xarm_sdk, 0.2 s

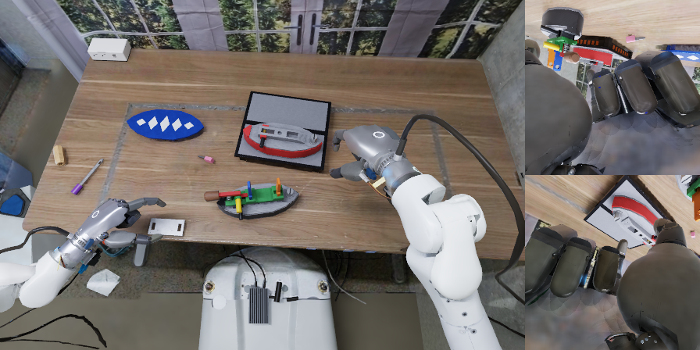R 438 -167 252, 16 14 -98, -97 23 -12, 42, tips -71 -138 228, -69 -191 229, -31 -144 132, -12 -150 119, 3 -158 114. L 342 266 111, 10 -76 -64, 98 -3 19, 66, tips -77 127 223, -77 206 223, -29 146 128, -12 151 120, 5 160 111. Camera 121 -9 855, 42 1 -91, 0 -100 -2
right.set_servo_cartesian([437.6, -166.7, 251.6, -172.9, 9.8, -102.0])
right.set_gripper_position(378)
right.move_thumb(-70.6, -137.9, 228.1)
right.move_index(-69.3, -191.4, 228.9)
right.move_middle(-31.1, -144.4, 131.7)
right.move_ring(-12.2, -150.1, 119.5)
right.move_little(2.7, -158.0, 114.4)
left.set_servo_cartesian([342.4, 266.0, 110.8, 163.2, 48.1, 75.5])
left.set_gripper_position(589)
left.move_thumb(-77.3, 127.1, 223.2)
left.move_index(-76.9, 206.4, 223.3)
left.move_middle(-29.2, 145.9, 128.5)
left.move_ring(-11.6, 151.3, 120.4)
left.move_little(4.6, 160.3, 111.3)

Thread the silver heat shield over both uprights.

right.set_servo_cartesian([437.5, -166.7, 251.5, -173.0, 9.7, -102.0])
right.set_gripper_position(396)
right.move_thumb(-70.4, -138.3, 228.0)
right.move_index(-69.0, -190.8, 228.8)
right.move_ring(-12.2, -150.1, 119.6)
left.set_servo_cartesian([349.8, 305.6, 77.8, 171.8, 33.1, 82.2])
left.set_gripper_position(626)
left.move_thumb(-77.8, 126.1, 223.2)
left.move_index(-77.4, 207.4, 223.2)
left.move_ring(-11.5, 151.3, 120.5)
